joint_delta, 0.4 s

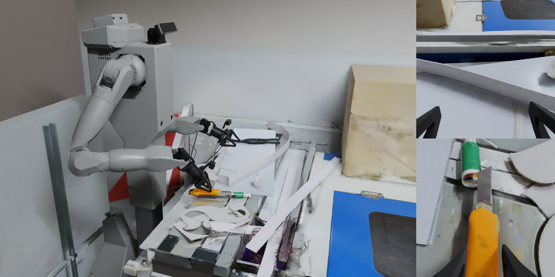R joints 16 -36 22 119 -43 -45 -24, 429 -172 59, 62 19 -76, 28 -96 -1, 34. L joints -31 4 2 -125 5 26 -1, 445 235 151, 93 -1 -36, -1 -100 2, 89. Camera 953 -1662 890, -32 88 -34, 94 34 0

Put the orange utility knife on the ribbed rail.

R487250559500555632783466 L500500500500500500500499
